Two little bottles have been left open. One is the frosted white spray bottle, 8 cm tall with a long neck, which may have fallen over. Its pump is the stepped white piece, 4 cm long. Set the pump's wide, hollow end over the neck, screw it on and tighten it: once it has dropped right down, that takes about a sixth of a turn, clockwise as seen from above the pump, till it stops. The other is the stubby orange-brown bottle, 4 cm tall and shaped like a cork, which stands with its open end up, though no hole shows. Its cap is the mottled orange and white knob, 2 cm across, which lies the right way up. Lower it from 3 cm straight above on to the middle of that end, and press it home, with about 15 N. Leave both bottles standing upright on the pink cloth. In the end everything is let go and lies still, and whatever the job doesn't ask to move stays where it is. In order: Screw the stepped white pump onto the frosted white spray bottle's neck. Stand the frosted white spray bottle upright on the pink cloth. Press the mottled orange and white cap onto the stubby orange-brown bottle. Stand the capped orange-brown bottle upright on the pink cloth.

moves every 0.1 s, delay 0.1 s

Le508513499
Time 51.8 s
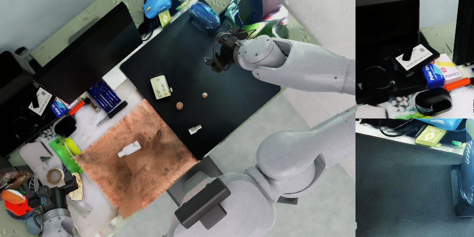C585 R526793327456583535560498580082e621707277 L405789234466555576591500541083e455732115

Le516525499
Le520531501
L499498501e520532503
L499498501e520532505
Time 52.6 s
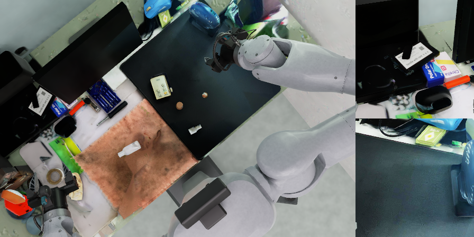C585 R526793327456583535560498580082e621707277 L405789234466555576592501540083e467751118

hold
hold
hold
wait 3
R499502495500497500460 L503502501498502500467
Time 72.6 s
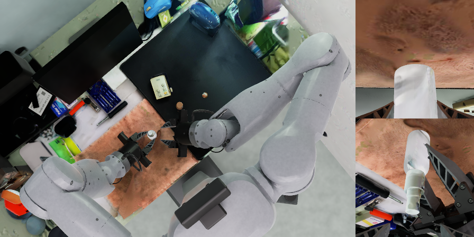C585 R486808260431572501500502400035e589734302 L479834262558561554431501572028e431717225

L497502500
L497502499
L497502499
L497502499
L497502499
L497502499
L497502499
L498501500
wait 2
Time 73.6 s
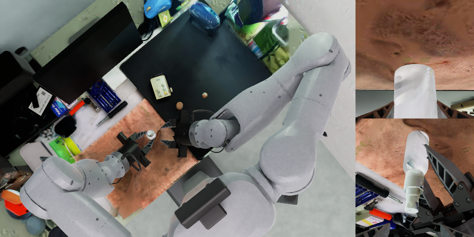C585 R486808260431572501500502400035e589734302 L478834262557562554431500572028e431717225

R500500501500500500506 L499501500500500500514
R500500501500500500506 L499501500500500500514
L500501500500500500512
hold
hold
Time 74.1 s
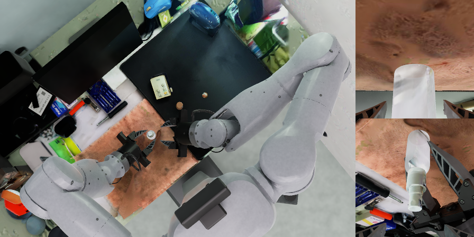C585 R486807260431572501500502400040e589734302 L478834262557562554431500572040e431717225

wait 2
R504503504501500498500 L497496497
R508506507501500496500 L493493494
R521514521501498488500 L485484487
R533522534502497480500 L478477481e478478470
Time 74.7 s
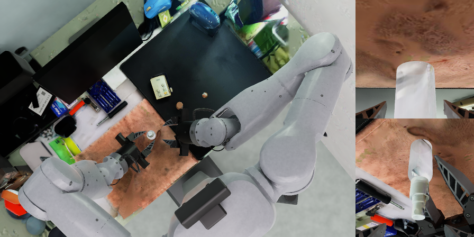C585 R491811262438579499503501400040e591732302 L476831259558561554432501573040e429713222

R537524547504498478500 L477465482e476466461
R538524548503497477500 L479455488
R540525548503497477500 L483447489
R539525547502496477500 L484443488e496446456
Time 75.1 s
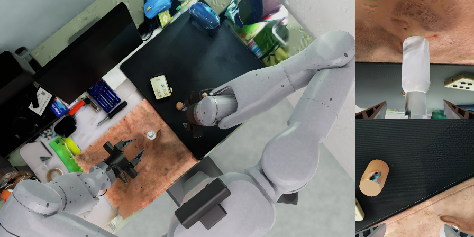C585 R508822279469595499510503401040e593727302 L469815252558562553432501573040e423699210

R538530544501496477500 L488458493e495462459
R534533543502496478500 L491474499
R523531528501497485500 L497489499
R511526516501498493500e473495511 L499496500
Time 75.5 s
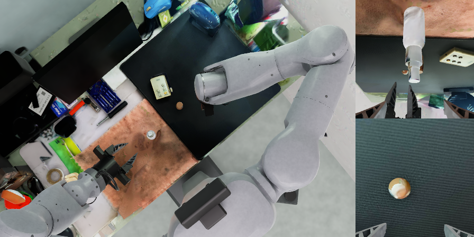C585 R522834295498600500515500401040e587725305 L465803250557562554431500573040e423687200

R504515505500499497500e481494508 Le496502490
R500503505 Le496502490
R497499502 L500498501
hold
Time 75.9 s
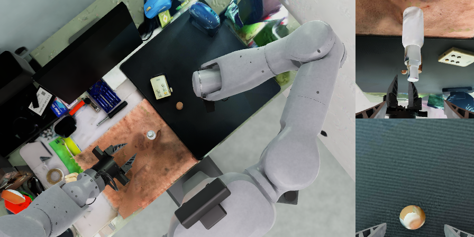C585 R524838296501600499516499401040e582724307 L465803250557562554431501572040e422687198

hold
hold
R500503502501505500487
R501505503501509501487
R502508500500507500493
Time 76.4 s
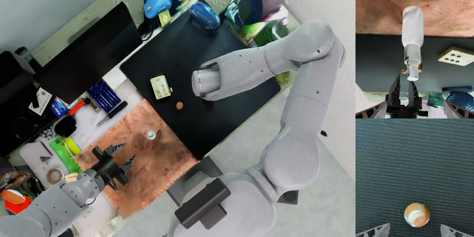C585 R523839297500600501510501401028e582725307 L465803250557562554431500572040e422687198

R502509500499504500500e491497503
R501507499e488494505
R501503502
R499502501
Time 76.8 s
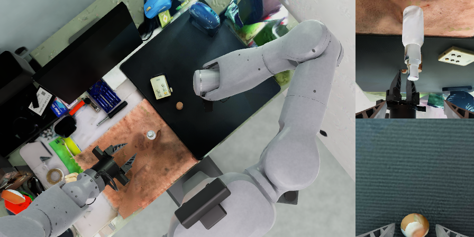C585 R524841297500600500506500400028e580724307 L465803250557562554431500572040e422687198

R500502500
Re494496502
Re494496502
hold
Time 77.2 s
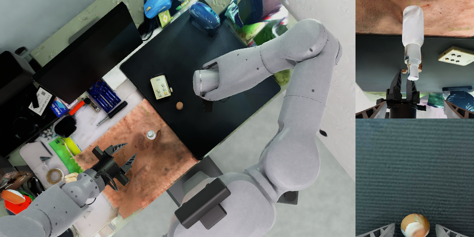C585 R524842297500600500506500400028e579724308 L465803250557562554431500572040e422687198

hold
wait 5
Re496497501
Re496497501
hold
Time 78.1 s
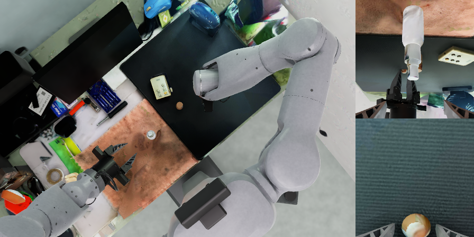C585 R524842297500600500506500400028e578723308 L465803250557562554431500572040e422687198

hold
hold
R500501500500500500495
R500501500500500500495
R500500500500500500495
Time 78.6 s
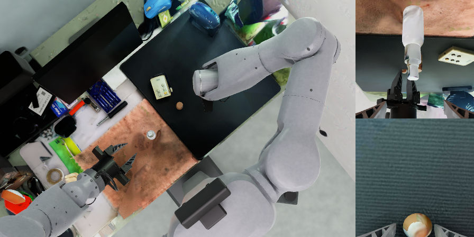C585 R524842297500600500506500400025e577722308 L465803250557562554431500572040e422687198

R500500499500500500495
R500500499500500500495
R500500499500500500495
R500500499500500500495
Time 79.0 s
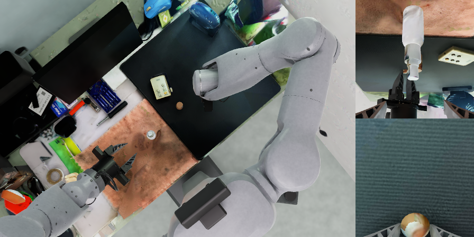C585 R524842297500600500506500400020e577722308 L465803250557562554431500572040e422687198

R500500499500500500495
R500500498500500500495
R501499498500500500509
R500497498
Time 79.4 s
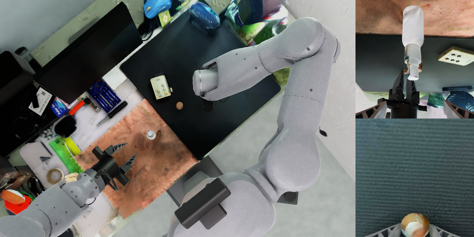C585 R524842297500600501506501400019e577722308 L465803250557562554431500572040e422687198

R500496499
R500496499e495492502
R500497499e494493502
hold
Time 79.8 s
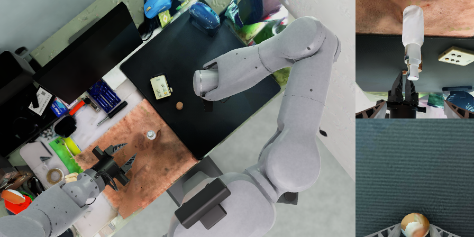C585 R524841297500600500506500400019e577721308 L465803250557562554431500572040e422687198

hold
hold
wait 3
R500497500
R500495500
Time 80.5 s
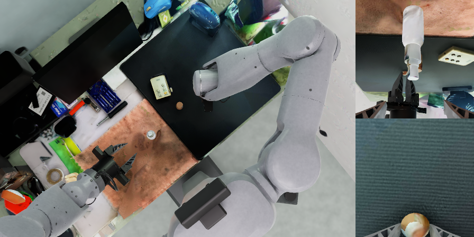C585 R523840297500600501506501400019e577719308 L465803250557562554431500572040e422687198

R501484500
R501474500e506480499
R499468502e507474498
R498465504
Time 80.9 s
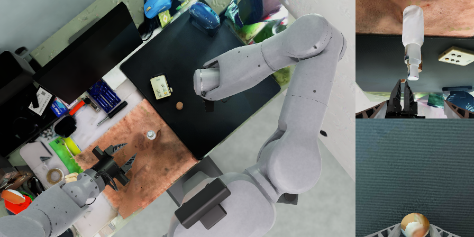C585 R524832296500600500506500400019e579715308 L465803250557562554431500572040e422687198

R491472500
R485480496
R471489489e464486507
R459496483e444487509
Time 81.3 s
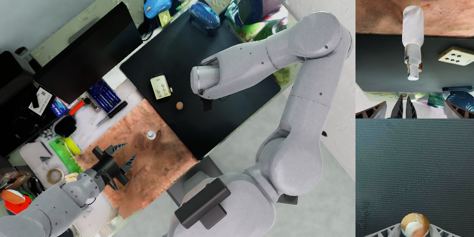C585 R520824294500600500505500400019e577710308 L465803250557562554431500572040e422687198

R457499484501497499500
R457500483
R471501487
R483501492e474494498
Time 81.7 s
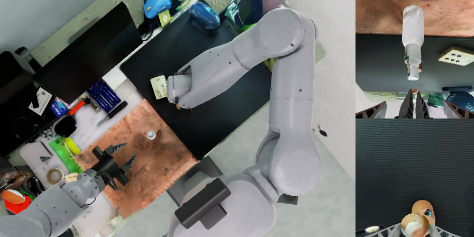C585 R503823287500600500506500400019e558707310 L465803250557562554431500572040e422687198

R494501497e485493498
R498500502
hold
hold
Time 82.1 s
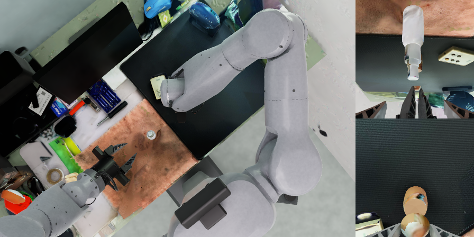C585 R501823287500600500506500400019e553706309 L465803250557562554431500572040e422687198

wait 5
R499502500
R498505501
R499511500
R500517499e488505499
R502516498e488504499
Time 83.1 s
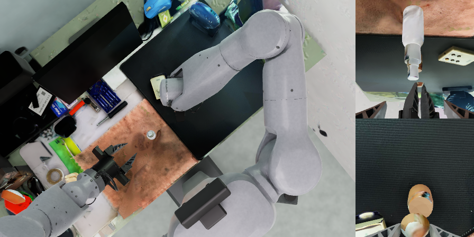C585 R500827287499600500506500400019e551707309 L465803250557562554431500572040e422687198

R502512499
R501507499
R501505499
R500503500
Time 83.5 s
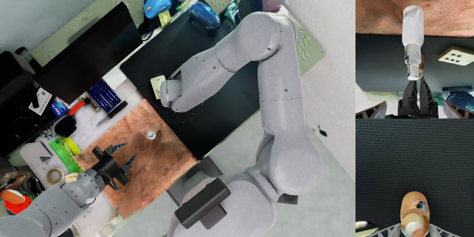C585 R501830287500600500506500400019e549709309 L465803250557562554431500572040e422687198

R500503500
R501502499
hold
hold
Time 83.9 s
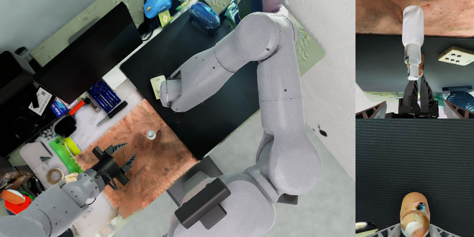C585 R501831287500600500506500400019e548709309 L465803250557562554431500572040e422687198

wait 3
R501501499500500500490
hold
hold
R501501499
R501503499
R501503499
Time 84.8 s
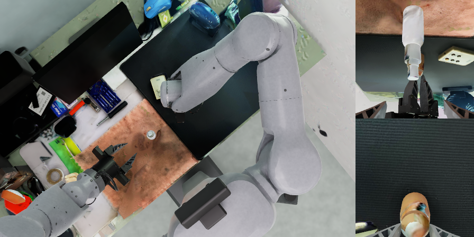C585 R501831287499600500506500400019e548710309 L465803250557562554431500572040e422687198

R501503500
R500502500
R498501501
R498500501
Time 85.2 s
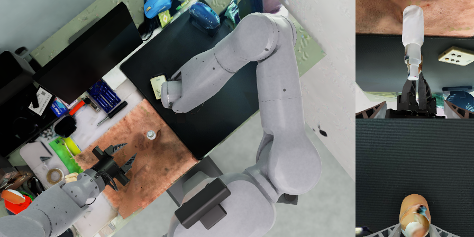C585 R501832286500600500506500400019e548710309 L465803250557562554431500572040e422687198

R499500501
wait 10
R499500501500500500515
R499499501500500500515
R499499501500500500511
R499498501
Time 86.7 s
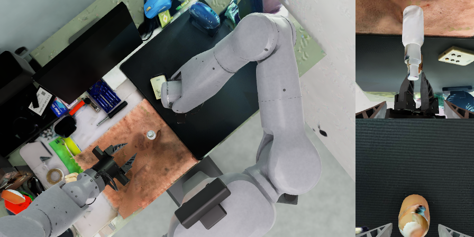C585 R501832286500600500506500400032e548710309 L465803250557562554431500572040e422687198

R499500501
R499502501
R500507501
R501510501
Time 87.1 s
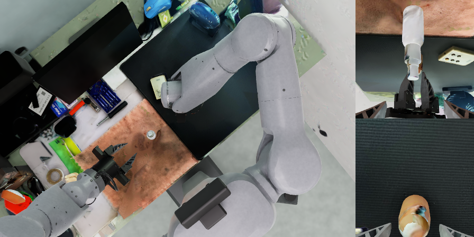C585 R501833287500600500506500400033e548711309 L465803250557562554431500572040e422687198

R501508500
R500505500
R499502501
hold
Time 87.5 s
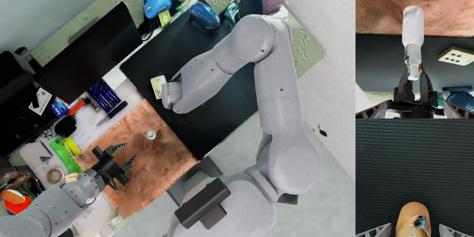C585 R502836286500600500506500400033e547713309 L465803250557562554431500572040e422687198

hold
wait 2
R499500501500500500494
R499500501500500500494
R499499500500500500487
